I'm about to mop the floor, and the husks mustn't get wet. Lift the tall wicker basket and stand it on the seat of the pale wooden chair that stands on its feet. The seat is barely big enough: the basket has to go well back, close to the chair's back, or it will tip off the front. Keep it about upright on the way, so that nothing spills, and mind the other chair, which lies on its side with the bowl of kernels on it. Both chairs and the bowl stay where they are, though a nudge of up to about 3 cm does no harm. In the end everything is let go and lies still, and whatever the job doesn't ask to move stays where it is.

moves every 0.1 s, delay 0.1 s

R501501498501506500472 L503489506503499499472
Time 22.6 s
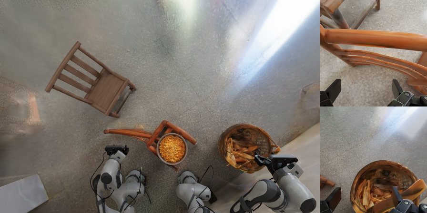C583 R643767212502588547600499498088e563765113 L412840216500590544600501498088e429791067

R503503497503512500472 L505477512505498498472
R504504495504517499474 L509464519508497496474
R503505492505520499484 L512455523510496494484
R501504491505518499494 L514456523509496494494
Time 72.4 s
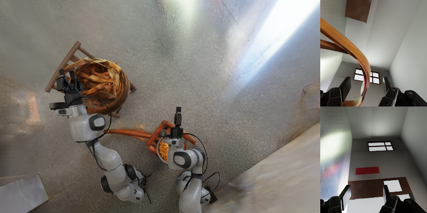C583 R519752280508489599503401488060e535766110 L380701320478487597479404482060e427775171

L508509463492507499500
L506512468493507499500
L505514474493506499500
L504513478494505499500
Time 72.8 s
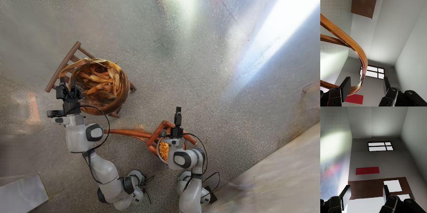C583 R519752280508489599503401488060e535766110 L382700310484493599478403489060e425768157

L504510482495504498500
L503507484497503498500
L502505486498502498500
L503504487498502498500
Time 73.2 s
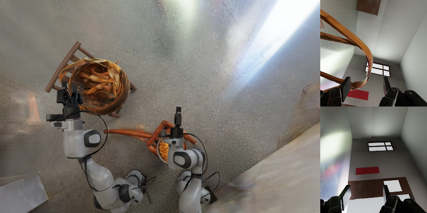C583 R519752280508489599503401488060e535766110 L383703305488497599478403495060e422766149

L504503488498502498500
L504502488498502498500
L502500491
L501500493
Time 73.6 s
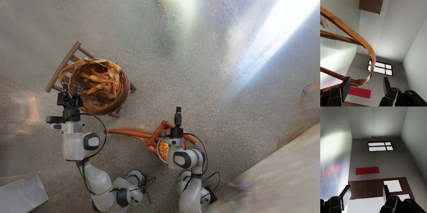C583 R519752280508489599503401488060e535766110 L384704302490500600478402498060e420765145

L500499496
L500499497
L500499498
L500498498
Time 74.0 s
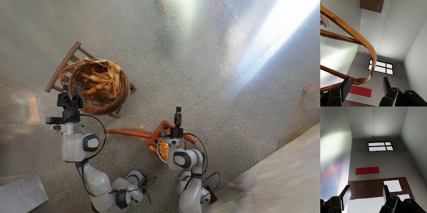C583 R519752280508489599503401488060e535766110 L384704301491500600478403498060e419765144

L500498498
L499498498
hold
hold
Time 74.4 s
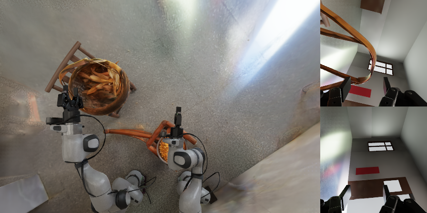C583 R519752280508489599503401488060e535766110 L385704301491500600476403498060e419765143

hold
hold
hold
hold
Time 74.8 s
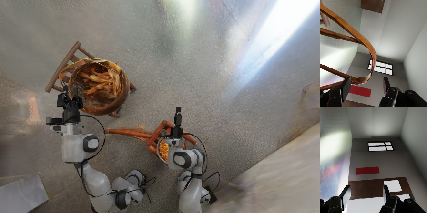C583 R519752280508489599503401488060e535766110 L385704301491501600476403498060e418765143

hold
hold
hold
hold
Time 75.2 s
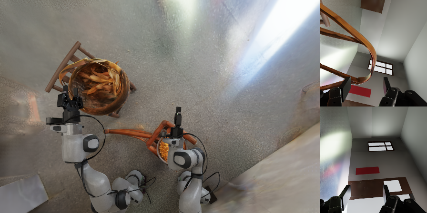C583 R519752280508489599503401488060e535766110 L385704301491501600476403498060e418765143

hold
hold
hold
hold
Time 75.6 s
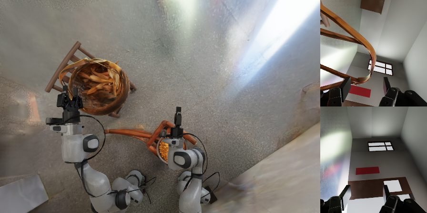C583 R519752280508489599503401488060e535766110 L384704301491500600476403498060e418765143

done
